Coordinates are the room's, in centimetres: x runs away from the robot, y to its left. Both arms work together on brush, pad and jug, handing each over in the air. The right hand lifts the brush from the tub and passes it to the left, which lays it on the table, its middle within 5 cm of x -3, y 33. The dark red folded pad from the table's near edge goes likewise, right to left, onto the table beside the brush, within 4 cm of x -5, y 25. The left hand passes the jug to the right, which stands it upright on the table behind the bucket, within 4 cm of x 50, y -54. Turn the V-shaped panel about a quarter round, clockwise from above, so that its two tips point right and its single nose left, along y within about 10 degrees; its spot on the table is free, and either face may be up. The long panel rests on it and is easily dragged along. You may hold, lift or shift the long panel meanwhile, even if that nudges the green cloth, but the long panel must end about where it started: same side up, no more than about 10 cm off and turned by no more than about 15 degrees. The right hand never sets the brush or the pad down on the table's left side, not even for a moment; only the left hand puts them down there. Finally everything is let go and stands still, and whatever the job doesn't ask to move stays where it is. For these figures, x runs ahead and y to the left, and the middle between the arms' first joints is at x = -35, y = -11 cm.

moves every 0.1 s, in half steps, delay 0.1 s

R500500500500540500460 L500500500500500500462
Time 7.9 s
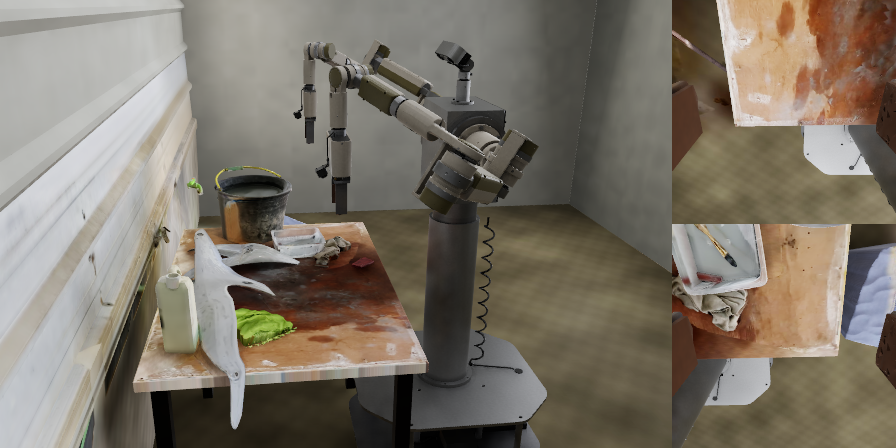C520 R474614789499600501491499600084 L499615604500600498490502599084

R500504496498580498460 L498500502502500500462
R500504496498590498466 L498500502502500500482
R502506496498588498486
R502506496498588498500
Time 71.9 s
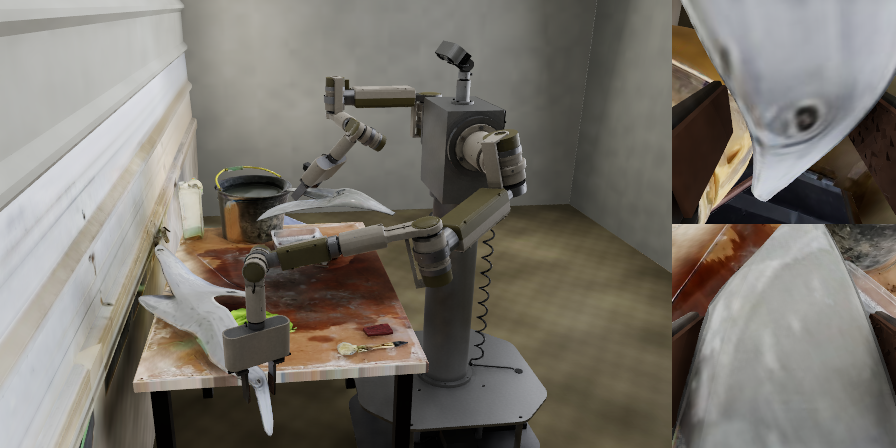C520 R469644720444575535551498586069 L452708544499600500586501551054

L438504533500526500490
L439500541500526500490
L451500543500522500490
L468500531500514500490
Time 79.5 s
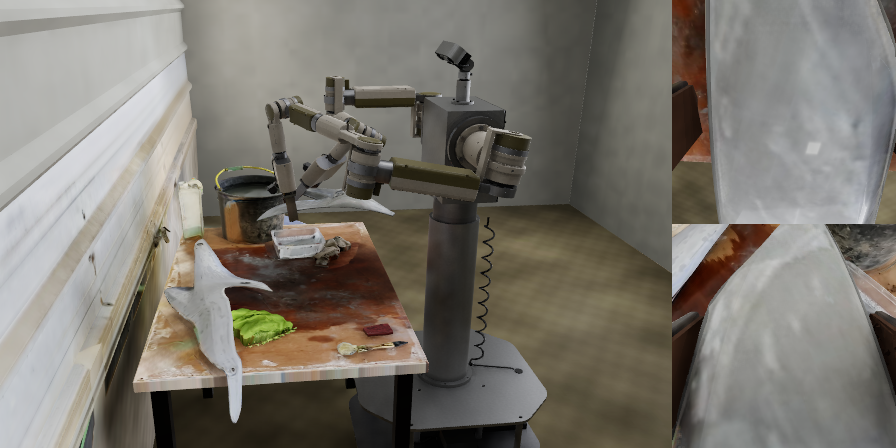C520 R469644720444575535551498586069 L464645677514599504480499598084

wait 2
L500500500502500500460
L500500500502500500460
L500500498500500500460
L500500498500500500460
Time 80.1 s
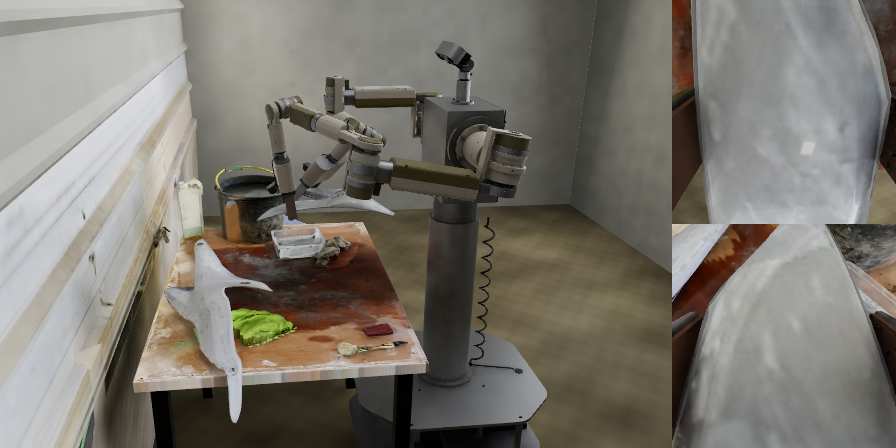C520 R469644720444575535551498586069 L464646678513599505479498598066

L500500498500500500460
hold
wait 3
R500500500498502500515
R500500500498502500515
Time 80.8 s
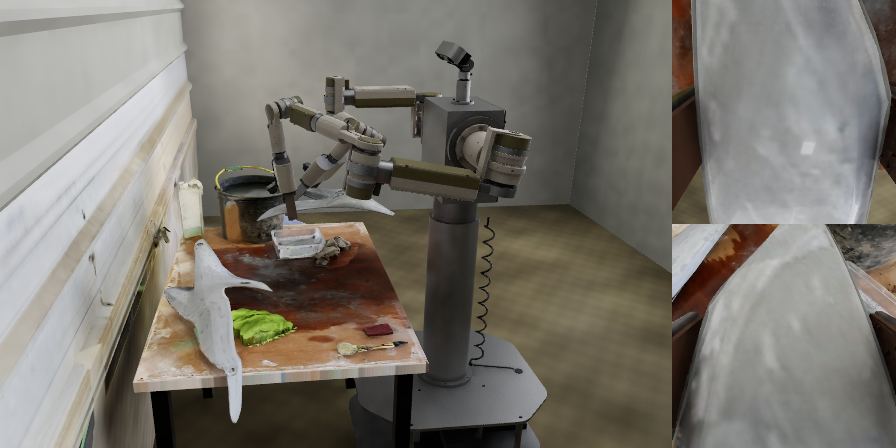C520 R469644720444575535552499586071 L464646678513599505479498598066

R500500500500500500512
R500500500
hold
hold
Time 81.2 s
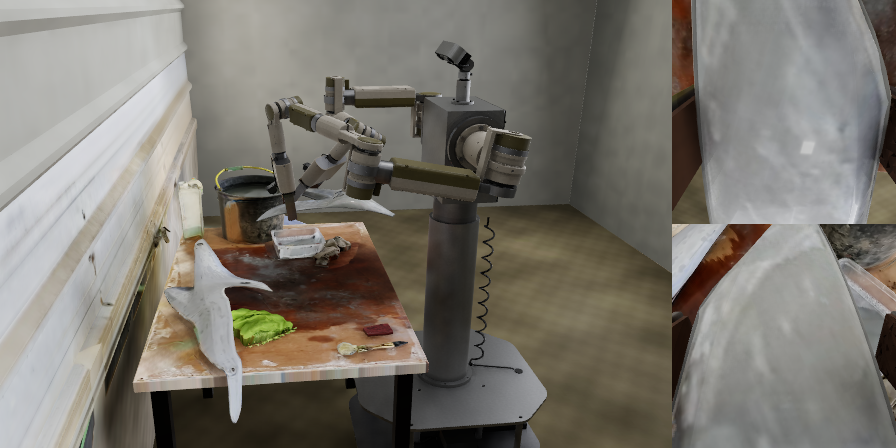C520 R469644721444575535552499585083 L464646677513599505479498598066

R508454501
R516408504
R501398528496490496500
R486412553491482487500
R475420576490480481500
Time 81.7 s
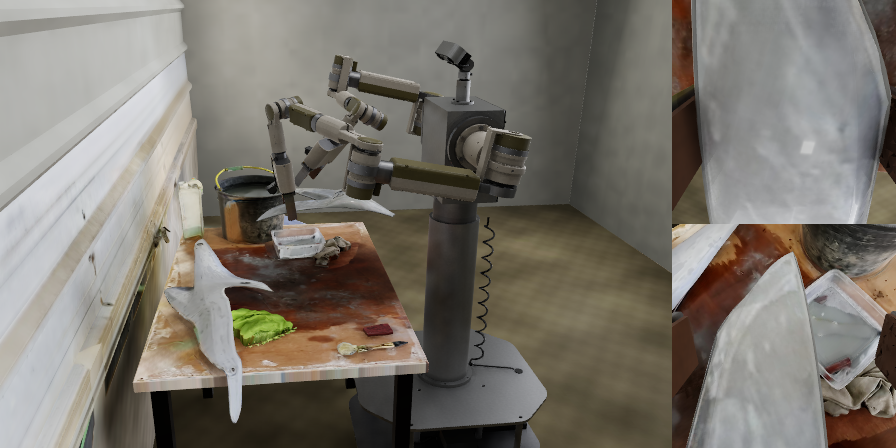C520 R471628726448580529546498589083 L464646677513599505479498598066

R471424583488480479500
R470424587486480478500
R470426587487478476500
R482456552493488487500
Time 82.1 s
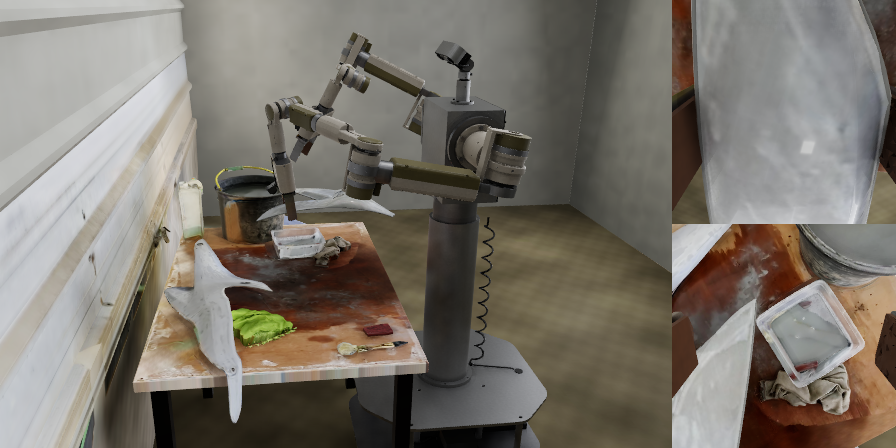C520 R466613743460590514528498596083 L464646677513599505479498598066

R492484517
hold
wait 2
L500504500500502500490
L498514502500510502490
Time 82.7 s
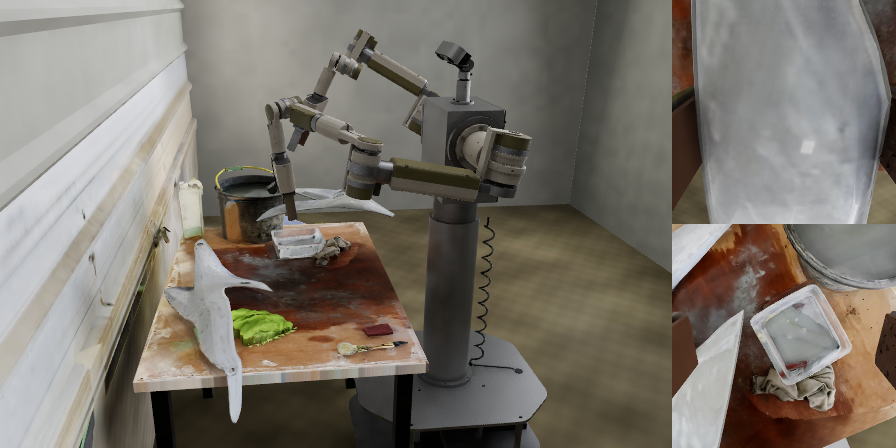C520 R464610745460591513528499596083 L464646677513599505480498598066

L498528502498520502490
L498542502498528502490
L499554506498536502490
L499562506498542502490
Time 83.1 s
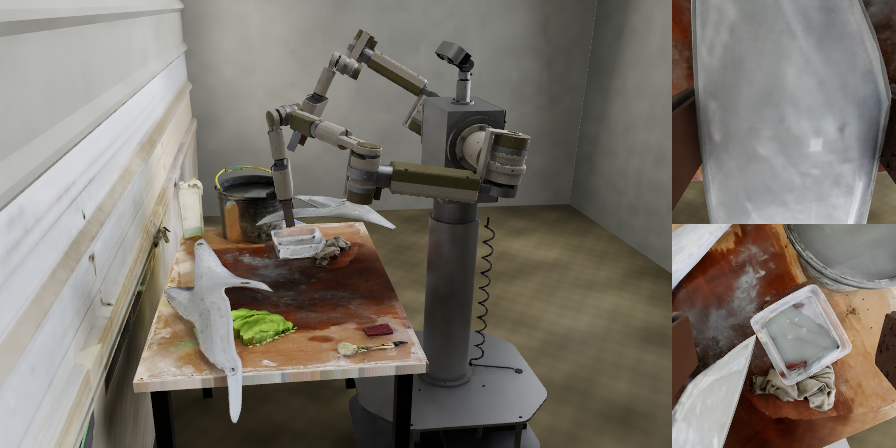C520 R464610745460591513528499596083 L463654677512599500501500600066

L501568510498546500490
L503572508498550500490
L505576511496554500490
L507576513496556500490
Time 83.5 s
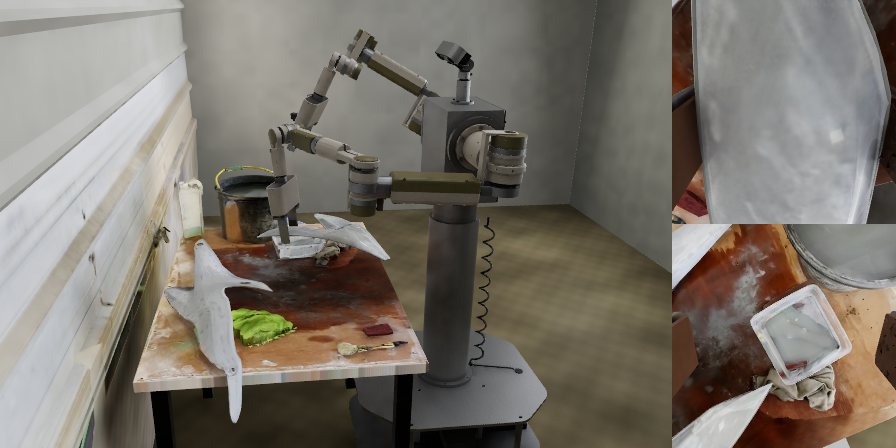C520 R464610745460591513528499596083 L462669679510599495538501592066

L510574515498556498490
L513570513498554498490
L513564513498550498490
L512556515498546498490
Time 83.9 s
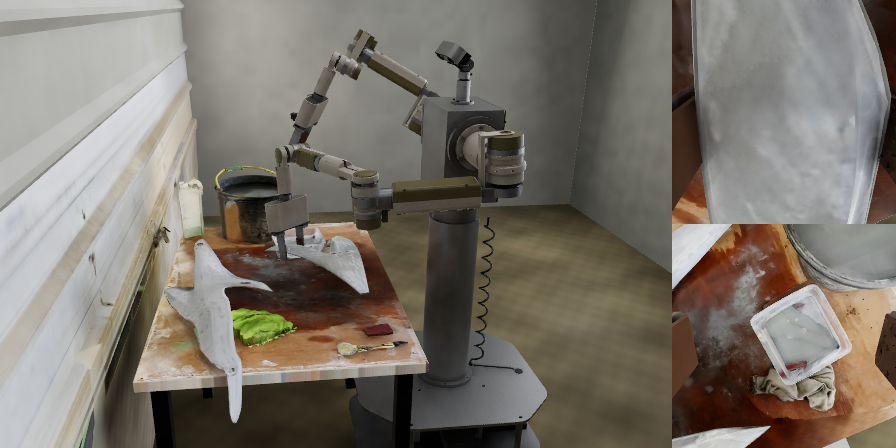C520 R464610745460591513528499596083 L464683681508599489572501569066

L514548516498540498490
L513540511498532498490
L509530509498524498490
L505516507498514498490
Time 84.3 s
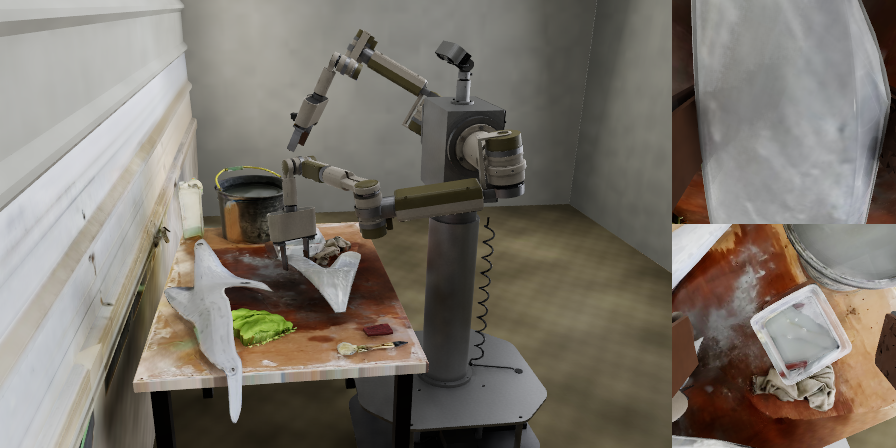C520 R464610745460591513528499596083 L466692684507599486587501549066

L502506502
hold
hold
hold
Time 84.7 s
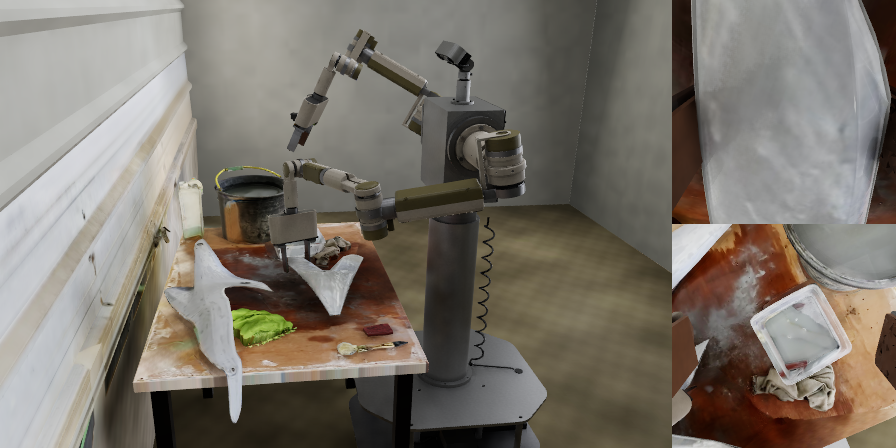C520 R464610745460591513528499596083 L467692684507599486588501548066

hold
L502512502
L502524502
L502528502
L502528500
L502526500
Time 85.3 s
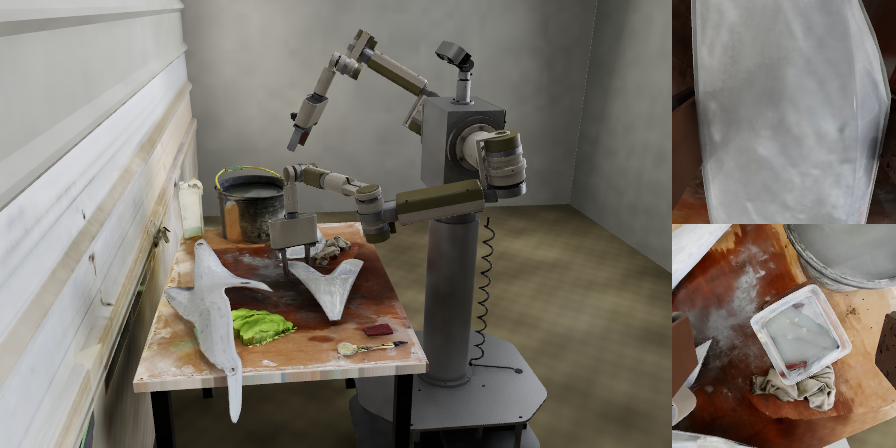C520 R464610745460591513528499596083 L467698684507599486588501547066

L500520500
L500516500
L502514500
L502514500
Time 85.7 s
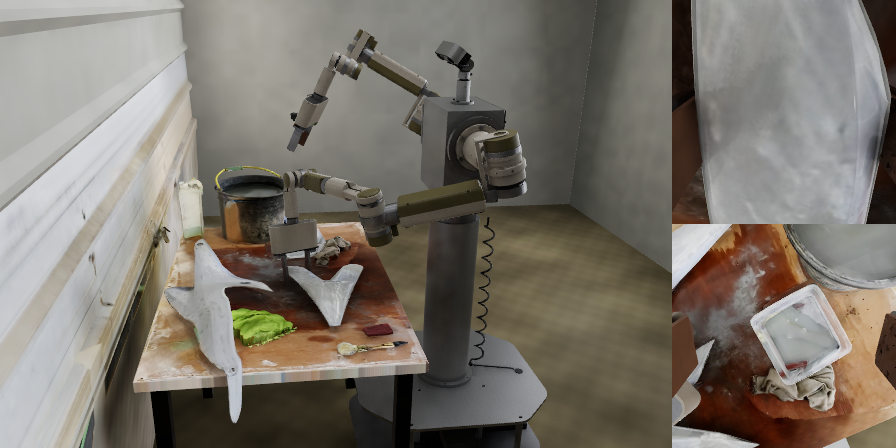C520 R464610745460591513528499596083 L467701684507599486588501547066

L500508500500500500519
L500502500500500500519
L500500502500500500515
hold
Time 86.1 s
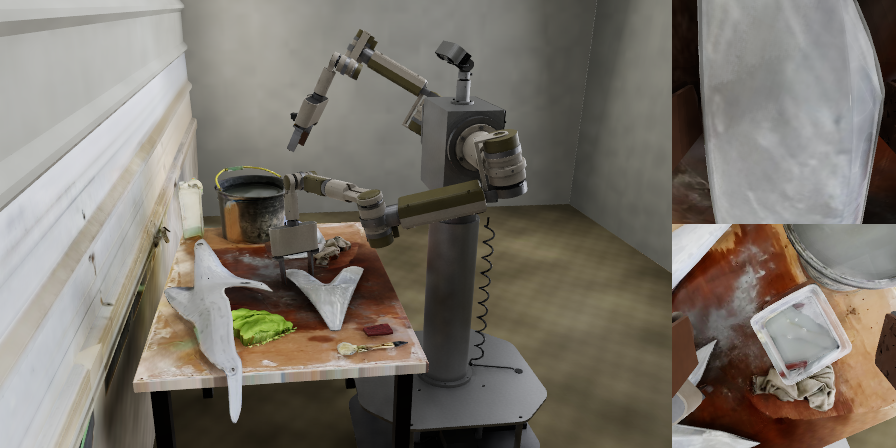C520 R464610745460591513528499596083 L467702684507599486588501548084

hold
hold
L500452500
L500406498
L512398485500494502500
